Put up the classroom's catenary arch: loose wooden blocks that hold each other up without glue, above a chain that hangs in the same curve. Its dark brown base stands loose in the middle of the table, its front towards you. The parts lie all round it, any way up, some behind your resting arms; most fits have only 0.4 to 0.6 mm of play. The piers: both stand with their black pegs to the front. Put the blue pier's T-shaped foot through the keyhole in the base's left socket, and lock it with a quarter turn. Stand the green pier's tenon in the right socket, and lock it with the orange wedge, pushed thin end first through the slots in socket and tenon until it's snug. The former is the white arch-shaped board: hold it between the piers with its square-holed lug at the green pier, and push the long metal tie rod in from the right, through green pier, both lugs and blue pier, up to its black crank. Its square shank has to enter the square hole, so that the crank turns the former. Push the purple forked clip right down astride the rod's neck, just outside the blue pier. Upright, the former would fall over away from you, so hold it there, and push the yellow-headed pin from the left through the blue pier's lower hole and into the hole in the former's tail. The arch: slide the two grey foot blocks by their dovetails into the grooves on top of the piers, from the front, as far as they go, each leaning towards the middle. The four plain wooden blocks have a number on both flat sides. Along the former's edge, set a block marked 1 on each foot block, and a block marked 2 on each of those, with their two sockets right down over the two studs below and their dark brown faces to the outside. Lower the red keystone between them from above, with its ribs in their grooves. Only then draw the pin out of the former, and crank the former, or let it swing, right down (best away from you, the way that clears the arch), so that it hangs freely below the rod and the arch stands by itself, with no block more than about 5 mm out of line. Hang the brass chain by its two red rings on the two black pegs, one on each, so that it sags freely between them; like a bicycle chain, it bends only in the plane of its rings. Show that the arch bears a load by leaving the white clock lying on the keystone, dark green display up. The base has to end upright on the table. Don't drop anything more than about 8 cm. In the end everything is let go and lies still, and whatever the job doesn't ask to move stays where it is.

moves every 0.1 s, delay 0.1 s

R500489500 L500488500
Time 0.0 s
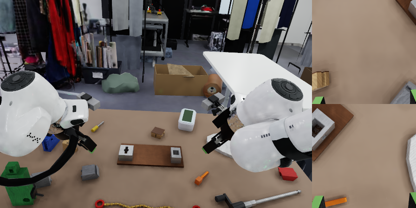C530 R559624396481585549576481562088e607513273 L448631395517588545586509449088e403515275

R500478500 L500477500
R501462499 L499460499
R501456499 L499454499
R503451500499502500500 L496449500499498500500
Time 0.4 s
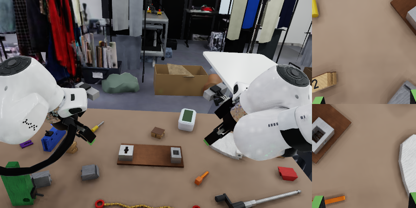C530 R559613396481585550576481562088e609514267 L448620396518588545586509449088e400516268

R506450501498504501500 L494447501498496500500
R511449502497507501500 L489446503498494500500
R514449503496508501500 L488446503498493500500
R517450504496510501500 L485448504497492500500
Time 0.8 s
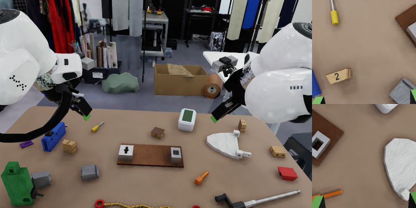C530 R562592397483586549581484556088e612515257 L445597397516588545589507455088e397518258

R519451505496512502500 L484448504497491500500
R521452505496513502500 L482447505497490500500
R521453505495513502500 L482448505497489500500
R522453505495513501500 L482448505496489500500
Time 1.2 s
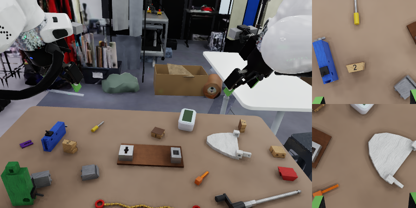C530 R570571399488588547590490542088e611516254 L439575398511590543594504467088e398518255

R521453506495514501500 L482448506496489500500
R521452507495514502500 L482448507496489499500
R522452507495514502500 L482449507497489499500
R523452507494514502500 L481448507497489500500
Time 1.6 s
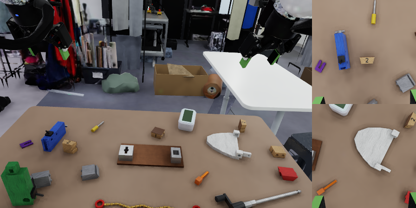C530 R580551401495590543597495523088e608515258 L431554401506591540599501483088e401517259

R522453507494514502500 L481448507496489500500
R519457506495513502500 L484453506496490500500
R518462505496511502500 L486458505497491499500
R509480502498506501500 L493478503498495500500
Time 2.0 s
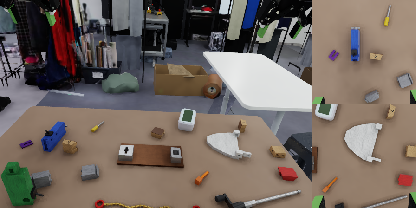C530 R589533404499593537600500503088e606514268 L424533403501593537600500498088e403516268

R503493501 L497493501
R499502500 L500503500
hold
hold
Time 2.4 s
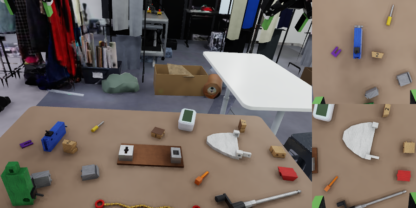C530 R590530404500593536600500500088e606513271 L423530404500594535600500501088e403515272

hold
hold
hold
hold
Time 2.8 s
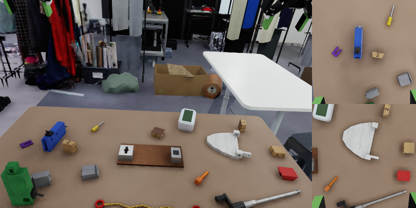C530 R590530404500593536600500500088e606513271 L423530404500594535600500501088e403516272

R494510504498498503472 L499511504499500498461
R488519508495497506472 L497522508498500497461
R483526513494496509475 L496533511498500495463
R483526515494496510485 L495534510498500495473
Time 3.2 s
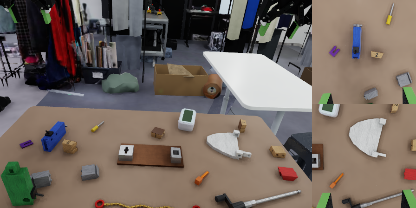C530 R587535406494595532600506502071e606513273 L422536405502594534600498501070e403516272

R484522511495496509494 L496530507498500495483
R485522510495496509500 L496529505498501495493
R484523511496497510500 L496531504499501495500
R483525512495497511500 L495536504499501495500
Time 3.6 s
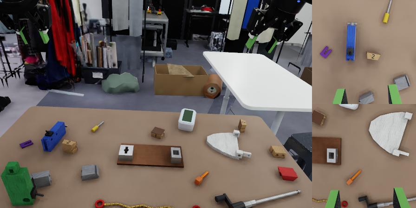C530 R580545411480595524598519506060e607513280 L420549409508595530600491502048e402516272

R489517509497498507500 L497524502500501496500
R489515506497498507500 L498522501502502498500
R487517505497497509500 L497526501504502500500
R485525507496497511500 L495538501504502500500
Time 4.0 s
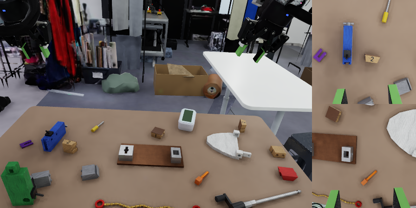C530 R575553413468593518595531508060e607513284 L418560410511594531599488500048e401516270

R490518508498498507500 L495526501503502500500
R490513503498498506500 L496522501503502500500
R489513500497499508500 L496526500503502501500
R488522502496498510500 L495538500504502501500
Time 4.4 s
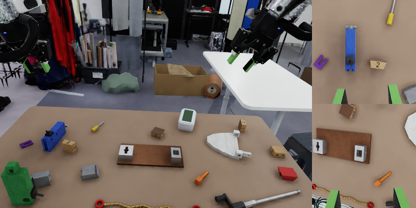C530 R571561415457590513590542508060e607514288 L416572410511593535599489497048e401516267

R492516504498499507500 L496526501503501501500
R491512502499499507500 L496521500503501501500
R490512499499499508500 L495526500503502502500
R489520499498500510500 L493538500504502502500
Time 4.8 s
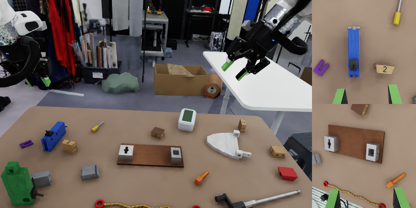C530 R567568416448585509585552508060e607514290 L414584410510592539599491494048e400516265

R493514502499500506500 L495526500503501501500
R493510501500500506500 L496522501503501501500
R492510499499500507500 L495526502503502502500
R492517499499500508500 L493538502504502502500
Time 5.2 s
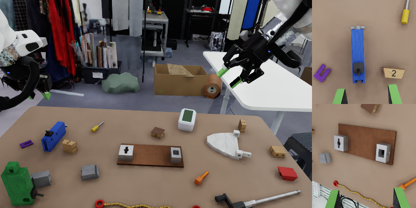C530 R563574416440579507580560506060e607514291 L412596410509590543599494492048e400516266

R494511500499500505500 L496526502503501502500
R494506501500500504500 L497522503503501501500
R495505500500501504500 L497525503503502502500
R496509500500501505500 L495533503503502502500
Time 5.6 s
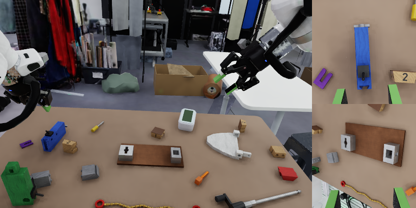C530 R561579415434575506575566505060e607514292 L410607411507588546599497489048e400516269

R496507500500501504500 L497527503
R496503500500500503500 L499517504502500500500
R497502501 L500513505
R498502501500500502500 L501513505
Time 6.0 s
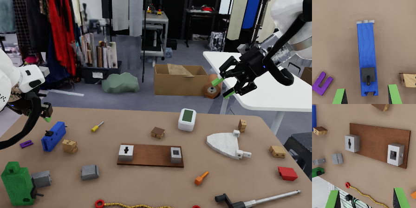C530 R560582415431572507572569504060e607514292 L408618412506587549599499488048e401515274

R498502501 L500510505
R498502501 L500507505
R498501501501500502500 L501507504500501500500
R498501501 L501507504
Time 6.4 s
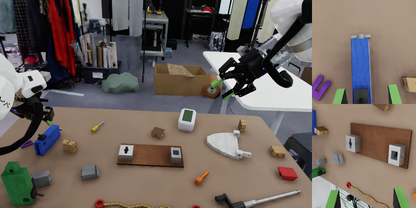C530 R559583415430571507571570503060e607514292 L408622413506587549599500488048e401515278

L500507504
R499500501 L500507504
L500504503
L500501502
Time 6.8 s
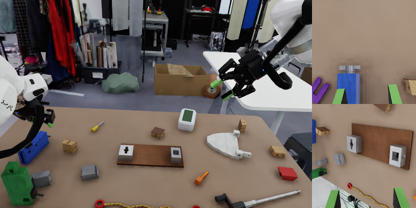C530 R559583415429570507571571504060e607514292 L408624414506587549599500488048e401516281

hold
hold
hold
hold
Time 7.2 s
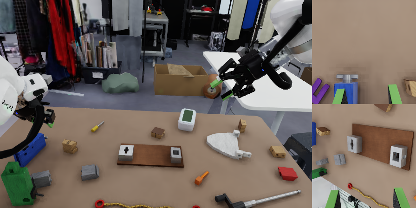C530 R559583415429570507571571504060e607514292 L408624415506587549599500488048e401516281

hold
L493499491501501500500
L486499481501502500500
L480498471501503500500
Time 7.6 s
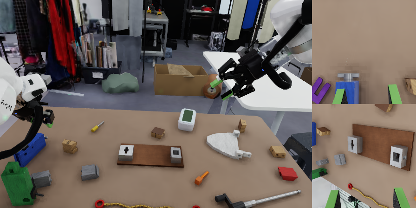C530 R559583415429570507570571504060e607514292 L407624413507587549599500487048e400516280

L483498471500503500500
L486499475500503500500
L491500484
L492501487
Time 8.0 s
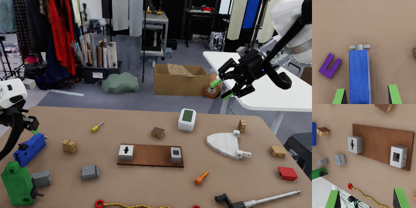C530 R559583415429570507570571504060e607514292 L400624403509586550598500483048e396516269

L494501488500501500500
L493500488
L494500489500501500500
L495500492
